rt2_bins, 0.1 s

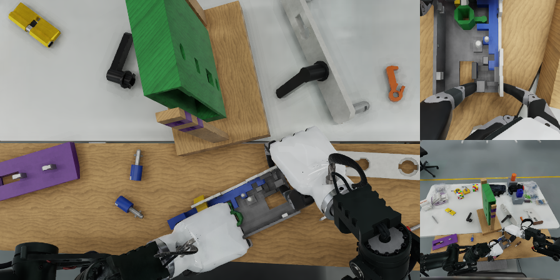R 321 -91 23, -22 37 -90, 85 53 1, 31, tips -3 110 204, -4 162 211, -13 120 143, -34 125 144, -52 130 146. L 184 -22 24, -30 -1 -95, 54 -82 -16, 23, tips 11 114 205, 12 157 210, 20 119 144, 41 125 145, 59 131 146. Camera 317 -162 859, 6 22 -97, 12 -97 -21

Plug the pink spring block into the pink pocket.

0 128 128 128 128 128 128 255 128 128 128 128 128 128 128 128 128 128 128 128 128 128 128 128 128 131 128 128 128 185 128 128 128 128 128 128 128 128 128 128 128 128 128 128 128
